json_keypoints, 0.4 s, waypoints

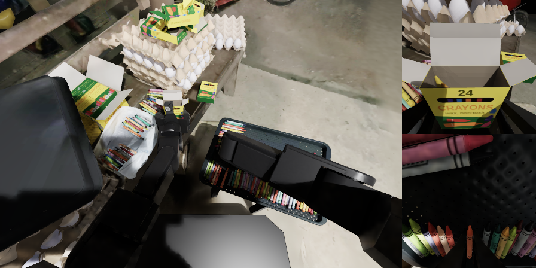R 450 -83 -64, -18 -1 -98, -39 -92 8, 6. L 634 124 56, 97 4 -24, 4 -100 0, 70. Base. Camera 219 24 596, 50 0 -86, 1 -100 1
{"right": {"points": [472.2, -81.8, 54.4, 455.5, -71.0, -64.7, 445.3, -95.2, -62.5]}, "left": {"points": [517.7, 119.1, 84.6, 636.0, 78.7, 56.3, 632.4, 168.7, 55.9]}, "base": [0.0, 0.0, 0.000]}

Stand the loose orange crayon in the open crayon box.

{"right": {"points": [486.3, -88.3, 80.2, 474.2, -75.7, -39.0, 466.5, -96.0, -38.4]}, "left": {"points": [517.7, 119.2, 84.6, 635.9, 81.6, 56.2, 632.5, 165.9, 55.8]}, "base": [-0.1, 0.0, 0.000]}
